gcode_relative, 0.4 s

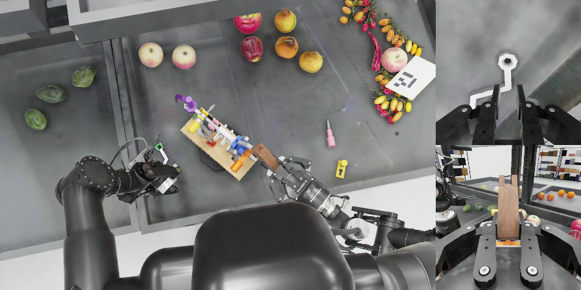R 276 -118 313, 72 69 -5, 69 -72 1, 27. L 294 192 57, 13 12 -98, -64 77 1, 23. Camera 95 30 1314, 23 -2 -97, -9 -100 0

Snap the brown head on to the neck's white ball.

T1 G91 G1 X0.7 Y0.1 Z-0.3 A0.0 B0.0 C0.0 S0.0
T2 G91 G1 X0.0 Y0.0 Z0.0 A0.0 B0.0 C0.0 S21.7
